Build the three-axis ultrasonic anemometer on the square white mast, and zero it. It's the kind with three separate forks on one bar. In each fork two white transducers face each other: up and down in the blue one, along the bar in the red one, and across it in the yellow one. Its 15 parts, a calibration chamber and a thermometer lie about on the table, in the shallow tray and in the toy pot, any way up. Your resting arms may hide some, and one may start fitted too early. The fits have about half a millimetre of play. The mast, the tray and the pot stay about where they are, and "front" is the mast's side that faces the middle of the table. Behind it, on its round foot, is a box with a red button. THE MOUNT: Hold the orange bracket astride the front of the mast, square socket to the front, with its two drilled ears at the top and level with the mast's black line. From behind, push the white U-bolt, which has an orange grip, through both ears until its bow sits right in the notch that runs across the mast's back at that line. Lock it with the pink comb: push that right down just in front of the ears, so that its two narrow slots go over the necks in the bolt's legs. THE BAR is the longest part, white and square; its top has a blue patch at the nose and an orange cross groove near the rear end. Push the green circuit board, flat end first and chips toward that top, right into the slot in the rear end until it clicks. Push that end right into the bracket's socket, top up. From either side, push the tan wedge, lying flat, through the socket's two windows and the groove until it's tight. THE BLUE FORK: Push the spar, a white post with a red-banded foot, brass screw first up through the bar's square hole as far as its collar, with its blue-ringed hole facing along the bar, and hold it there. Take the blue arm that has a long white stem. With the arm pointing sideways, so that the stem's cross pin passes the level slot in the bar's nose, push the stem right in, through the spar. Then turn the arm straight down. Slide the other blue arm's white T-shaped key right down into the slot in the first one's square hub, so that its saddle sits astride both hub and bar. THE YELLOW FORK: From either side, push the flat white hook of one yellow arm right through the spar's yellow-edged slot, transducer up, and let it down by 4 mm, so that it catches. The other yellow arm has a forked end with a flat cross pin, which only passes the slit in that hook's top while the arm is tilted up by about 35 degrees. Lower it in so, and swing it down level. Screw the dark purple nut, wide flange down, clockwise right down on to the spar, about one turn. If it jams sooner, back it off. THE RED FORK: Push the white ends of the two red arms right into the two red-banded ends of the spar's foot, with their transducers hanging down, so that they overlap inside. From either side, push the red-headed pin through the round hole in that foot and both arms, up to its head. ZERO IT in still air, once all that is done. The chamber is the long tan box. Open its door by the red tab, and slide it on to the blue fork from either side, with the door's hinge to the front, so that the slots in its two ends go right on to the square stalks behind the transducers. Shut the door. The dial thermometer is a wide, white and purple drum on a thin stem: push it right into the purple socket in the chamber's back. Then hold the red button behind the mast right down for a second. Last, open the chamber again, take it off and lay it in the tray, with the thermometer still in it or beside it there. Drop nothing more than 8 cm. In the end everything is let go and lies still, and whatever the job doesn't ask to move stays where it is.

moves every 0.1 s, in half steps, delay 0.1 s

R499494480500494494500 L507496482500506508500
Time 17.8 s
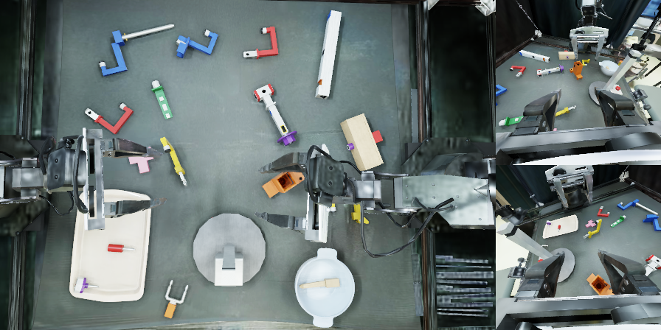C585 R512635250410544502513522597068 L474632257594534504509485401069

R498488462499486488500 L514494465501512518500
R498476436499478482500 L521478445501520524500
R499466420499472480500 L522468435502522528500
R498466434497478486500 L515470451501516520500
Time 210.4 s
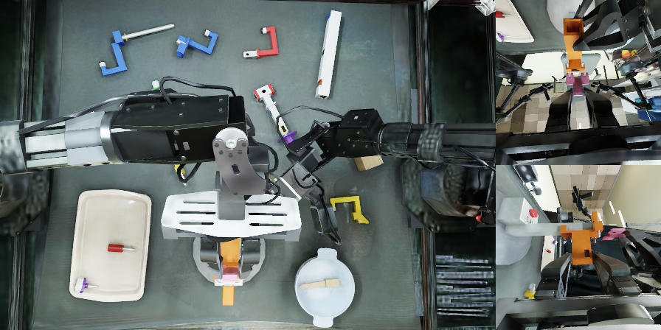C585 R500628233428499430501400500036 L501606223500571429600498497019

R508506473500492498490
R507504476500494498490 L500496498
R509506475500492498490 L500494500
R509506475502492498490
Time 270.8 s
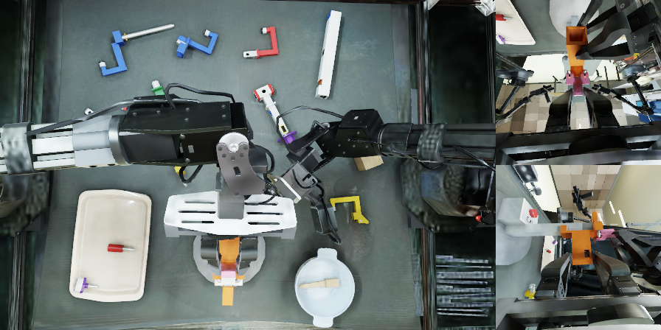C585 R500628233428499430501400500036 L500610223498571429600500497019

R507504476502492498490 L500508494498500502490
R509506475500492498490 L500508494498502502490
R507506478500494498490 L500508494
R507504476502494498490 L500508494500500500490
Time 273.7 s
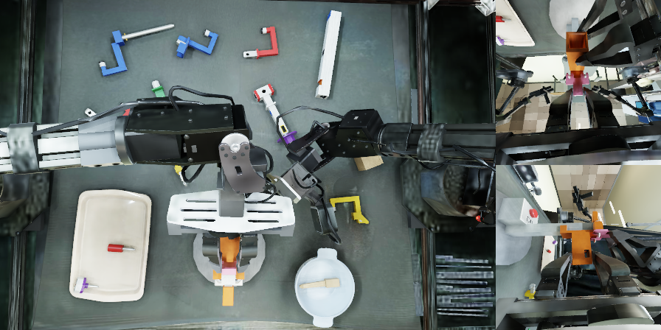C585 R500628233428499430501400500036 L500613223498570429600500498020

R502498496500498500516 L500502500500500500515
R497502520
R492502535500510498500
R490500535500510498500
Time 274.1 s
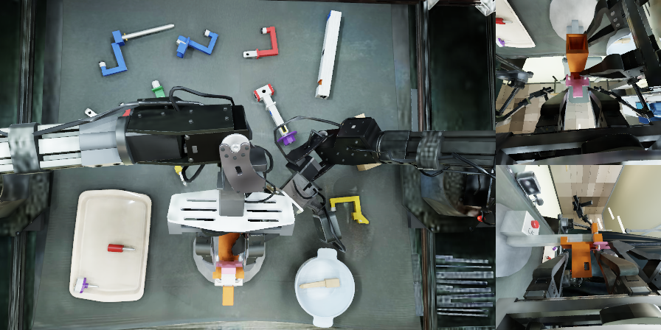C585 R501628228433499426502400500053 L500614223498571429600500497036

R490500535500510498500 L500496498
R490500535500510498500
R490500535500510498500 L500496498
R490500537500512498500 L502496498
R490500537500512498500 L500496500
R490500537500510498500
R492500537500510498500 L502496500
R490500537500510500500 L500496498
R490500535500510498500
R490500535500510498500
R490500537500512498500 L500496498
R490498537500510500500
R490500537500510500500
R490500537500510498500
R490502537500512498500
R490500537500512500500
R490500537500512498500
R492502535500510498500
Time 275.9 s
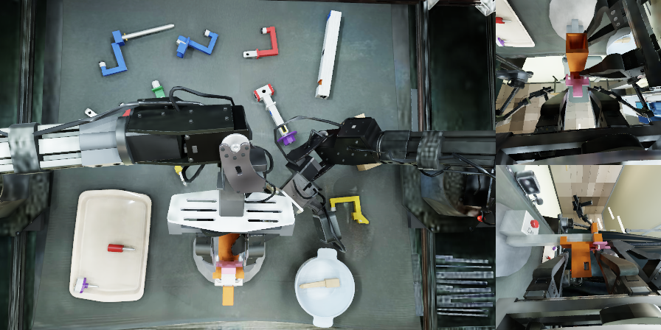C585 R501628228432499426502400500053 L500614223498570429600500497036

R492502535500510498500
R492502535500510498500
R490500535500510498500
R492502535500510498500
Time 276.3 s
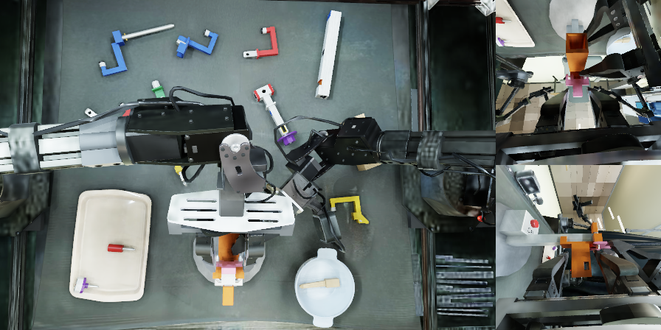C585 R501628228432499426502400500053 L500614223498570429600500497036

R492502535500510498500
R492502535500510498500
R490500535500510498500
R492502535500510498500
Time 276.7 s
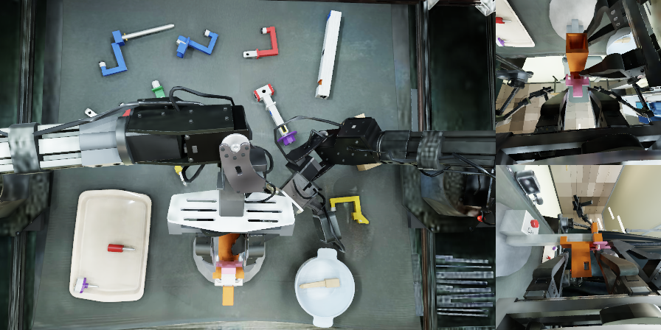C585 R501628228432499426502400500053 L500614223498570429600500497036

R492502535500510498500
R492502535500510498500
R490500535500510498500
R490500535500510498500
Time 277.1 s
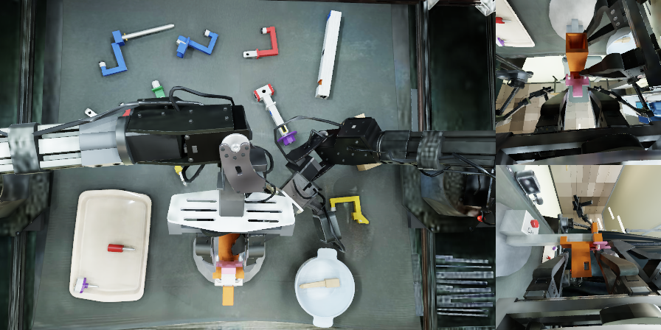C585 R501628228432499426502400500053 L500614223498570429600500497036

R492502535500510498500
R492502535500510498500
R505502550500510498500 L501486514
R520502563500510498500 L500472528
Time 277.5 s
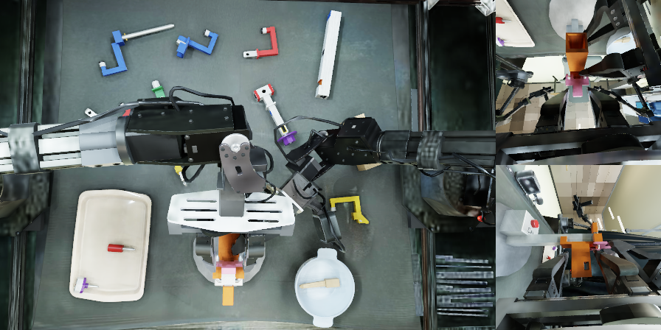C585 R501628228433499426502400500053 L500613223498570429600500497036

R532500570504508504500 L503472548502496502500
R540498570510506507500 L506480568504492502500
R533498550517502511500 L509506580508486502500
R522496535521502515500 L507530584510484501500
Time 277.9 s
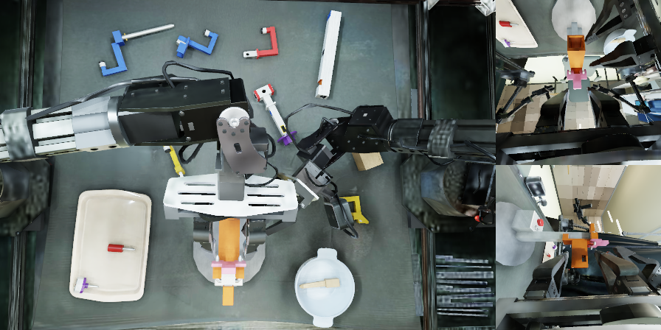C585 R507627232434499425506400496053 L500609230499571430600500498036

R515498523521500515500 L505540580512484501500
R513500521521500515500 L499546578512484501500
R511500521519500515500 L492548577512484501500
R511500519519500517500 L491546579514484501500
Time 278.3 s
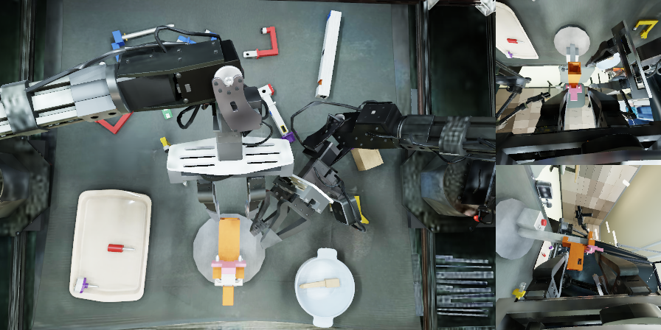C585 R511626231439502421517403484053 L502616242504576435600500507036

R506502526513504509500 L491524557510488499500
R505502524513502509500 L487522557512490499500
R507502522517500513500 L482528563512490499500
R509502519519500517500 L478534573514488499500
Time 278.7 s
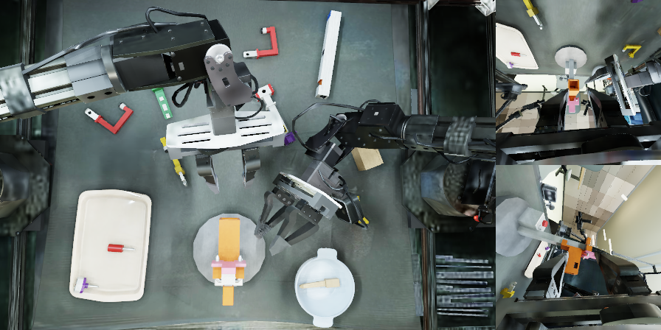C585 R514626229443505418526406477053 L501623252508580440599500513036

R503500524513504511500 L483524557510488499500
R503500524513502511500 L479522555510490499500
R507502522517500513500 L474526562512490499500
R509502519519498517500 L468534572516490501500
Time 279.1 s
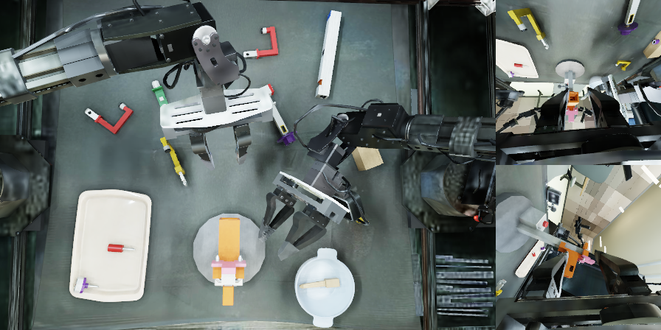C585 R517626227447507415536412470053 L499628262511583445598500519036

R501500524513504511500 L475522558512490501500
R501502522513502511500 L473522556512492501500
R503500520515500515500 L465528558512492501500
R507502520519498517500 L460534568514492501500
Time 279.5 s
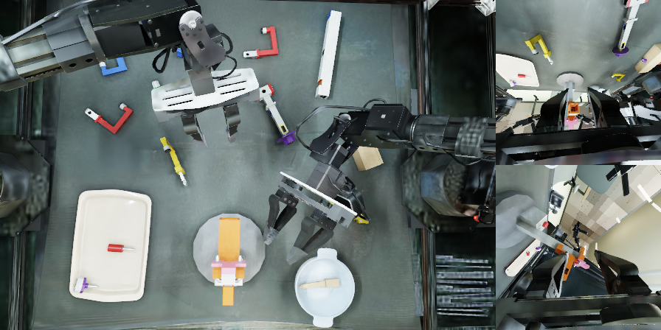C585 R519626226451510413546418465053 L495634271512587452597499524036

R501502522513502511500 L469522554510492501500
R501500522513502513500 L465522552512494503500
R503502522515500515500 L459526554514494503500
R507502518517498519500 L450534563514494503500
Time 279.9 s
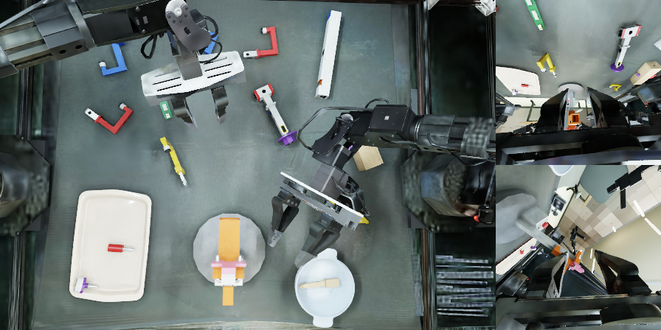C585 R522626225455513412555426461053 L490639280513590458596499527036

R501500522513502513500 L461522550510494501500
R501502522513502513500 L457522551510494503500
R505502518515500515500 L451524549512496505500
R507504518517498519500 L443534557514494505500
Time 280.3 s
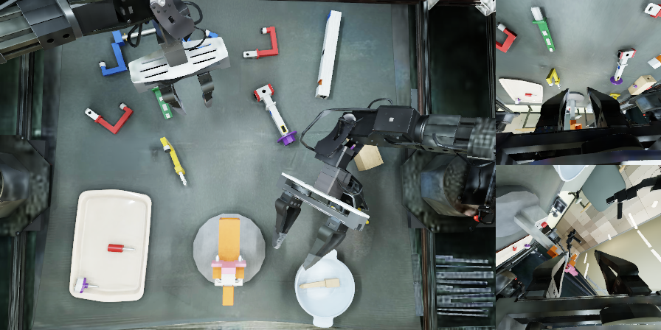C585 R524626224459516410564435459053 L484645289512592463595499530036

R501506520513500511500 L457522547512494503500
R503506520513500511500 L453522545512496503500
R505506518515498515500 L445526545512498505500
R507504518517496521500 L435532552512498507500
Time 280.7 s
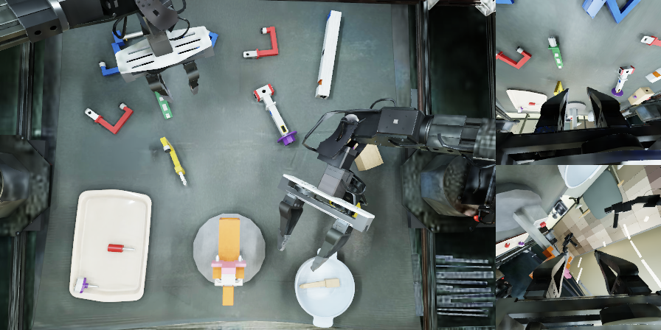C585 R527626223463520409572444458053 L478650296511595470595499532036

R511506515519492523500 L429534556512496507500
R513506515521490525500 L425532552512496507500
R507504518517496519500 L444522537510498505500
R507504518517494521500 L450516529510498505500
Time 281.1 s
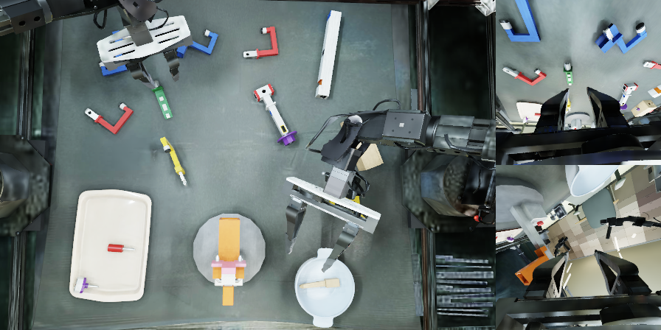C585 R531627222468525409582460460053 L468655305508597476594501534036

R511506517521490525500 L453518523508500506500
R515508519524488529500 L463512518506500504500
R515508519524486531500 L475504513
R515510519524484533500 L484500507
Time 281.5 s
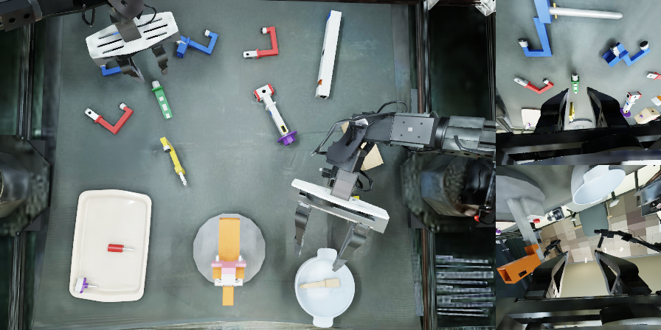C585 R535628221474532409591477466053 L462658308506598480594501534036

R515510519522484533500 L488498503
R515510521522484531500 L488500503
R515510521522484531500 L488498503
R515510523522482531500 L488498503
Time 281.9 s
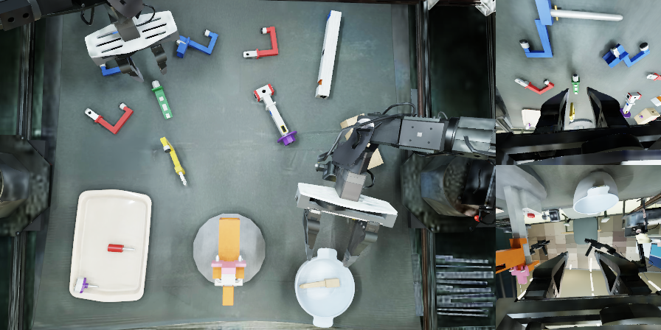C585 R541630221481539410598499479053 L462658308506598480594501534036

R515510523524482531500 L488500503
R513510525522482531500 L488500503
R512510527522482531500 L488500503
R512512527520480531500 L488498503
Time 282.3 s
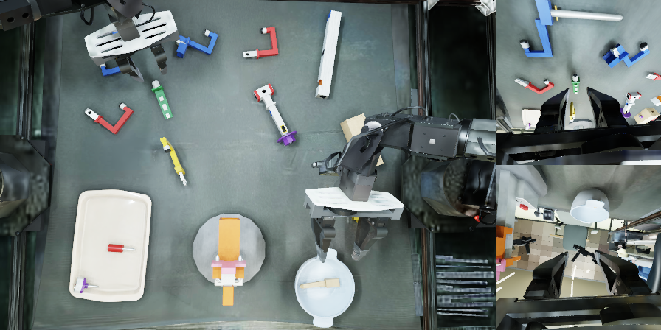C585 R546631222488548413598519497053 L462658308506598480594501534036

R510512527520480531500 L488500503
R508510528520482529500 L488500503
R504508528518486527500 L488500503
R502508526513488523500 L488500503
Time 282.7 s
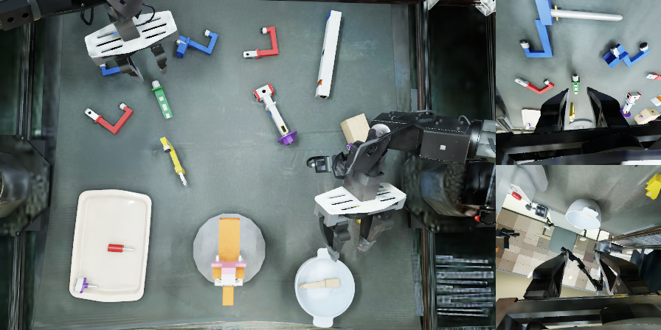C585 R551633223494555417593534516053 L462658308506598480594501534036

R500508526513490519500 L488498503
R500508526513490517500 L490500503
R500508526511490519500 L494500502
R494506526509494518500
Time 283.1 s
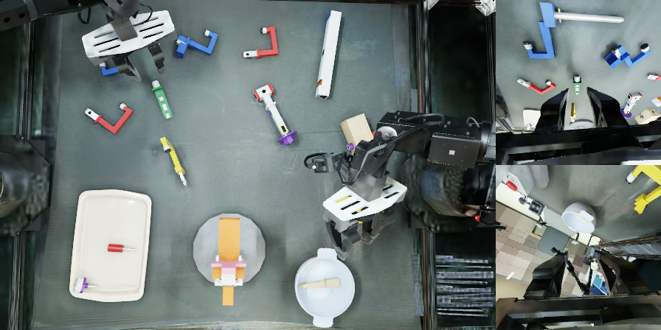C585 R553634225497561421586542529053 L461658308506598480594501534036

R489504523505500510500
R487502521502506506500
R485502519502508504500
R483500519502508504500
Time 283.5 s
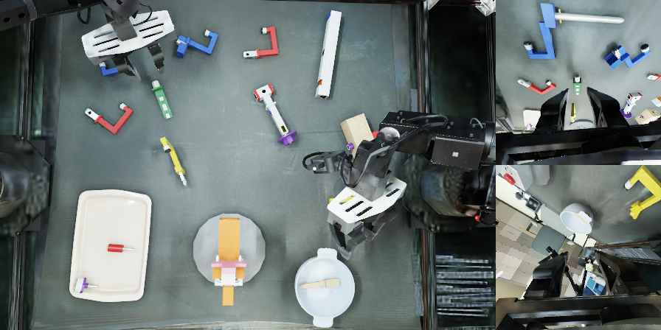C585 R555635225498562422583545534053 L461658309506598480594501534036

R483502519502508504500
R483502519500508504500
R483500519500508504500
R483502519500508504500
R481500519500508504500
R483502519500508504500
R481502517500508504500
R483502519500510504500
R483502519500510504500
R491506525507498514500
R498510530513486521500
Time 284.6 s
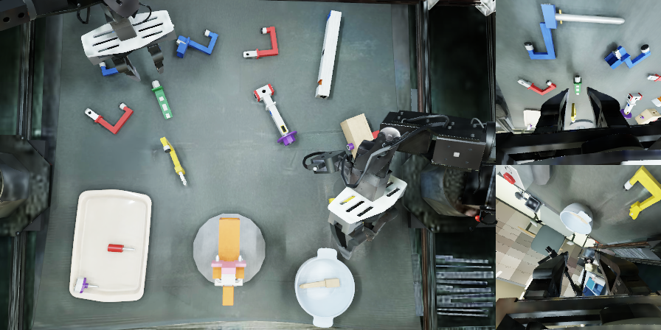C585 R555635225498563422582546535053 L461658309506598480594501534036

R506512536518478527500
R506510538518476529500
R506510538518476529500
R506512538520476527500
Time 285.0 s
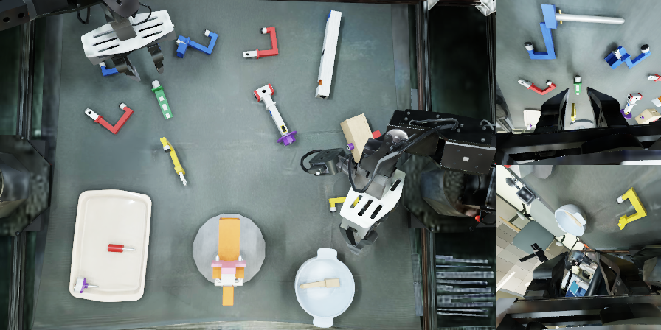C585 R558637229502570428567553553053 L461658309506598480594501534036

R506510538520474527500
R504510540518474527500
R504510540517472525500
R502508542517474525500
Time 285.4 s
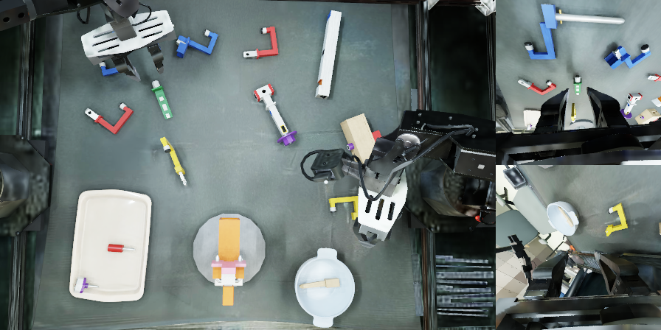C585 R562638233505577437546555570053 L461658309506598480594501534036

R502508542517472523500
R503506544517472525500
R501506544517470523500
R503506546517470523500
